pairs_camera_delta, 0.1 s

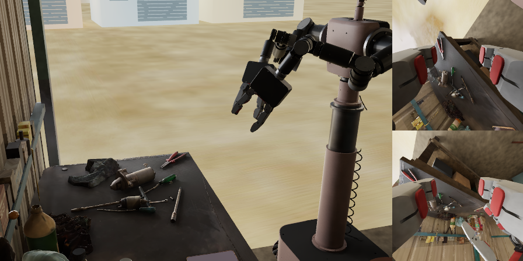R 237 -76 1968, -33 94 -9, 79 22 -58, 101. L 214 -46 1818, -45 65 61, 65 71 -28, 101. Base. Camera 856, 0 -94 -34

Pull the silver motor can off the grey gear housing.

R: position x=+0 y=+0 z=+0 grip=-1 | L: rotation rx=-0.1 ry=-0.1 rz=+0.0 grip=+1 | base forward=+9 left=+3 turn_left=-0.2
